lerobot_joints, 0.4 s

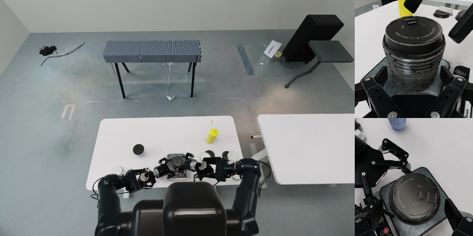R joints 71 -23 -15 100 86 -14 19, 337 -22 132, 33 56 -76, 87 -49 1, 87. L joints -43 13 15 -66 -61 -24 -6, 337 9 66, 44 -78 -45, -87 -50 0, 87. Camera 56 4 1252, 49 -1 -87, -2 -100 1
{"right_j1.pos": 71.1, "right_j2.pos": -23.4, "right_j3.pos": -15.3, "right_j4.pos": 99.7, "right_j5.pos": 85.6, "right_j6.pos": -13.9, "right_j7.pos": 18.9, "right_grip.pos": 99, "left_j1.pos": -43.4, "left_j2.pos": 12.7, "left_j3.pos": 15.4, "left_j4.pos": -66.4, "left_j5.pos": -61.1, "left_j6.pos": -24.1, "left_j7.pos": -6.3, "left_grip.pos": 99}

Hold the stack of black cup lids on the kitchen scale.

{"right_j1.pos": 65.4, "right_j2.pos": -27.3, "right_j3.pos": -18.2, "right_j4.pos": 100.0, "right_j5.pos": 77.4, "right_j6.pos": -4.1, "right_j7.pos": 17.1, "right_grip.pos": 100, "left_j1.pos": -45.0, "left_j2.pos": 24.8, "left_j3.pos": 16.9, "left_j4.pos": -78.2, "left_j5.pos": -62.8, "left_j6.pos": -21.5, "left_j7.pos": -5.2, "left_grip.pos": 100}
